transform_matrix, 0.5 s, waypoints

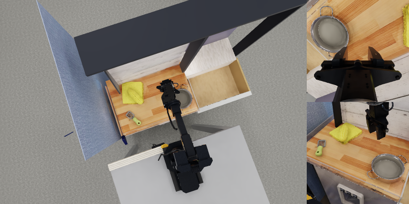R 315 -33 103, 4 -11 -99, 53 85 -7, 36. Camera 212 78 950, 9 -4 -100, -30 -95 1
matrix: -0.848 0.528 0.044 0.315 0.522 0.846 -0.108 -0.033 -0.094 -0.069 -0.993 0.103; gripper: 0.036

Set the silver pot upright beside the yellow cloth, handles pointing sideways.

matrix: -0.849 0.526 -0.054 0.300 0.529 0.841 -0.113 -0.048 -0.014 -0.124 -0.992 0.067
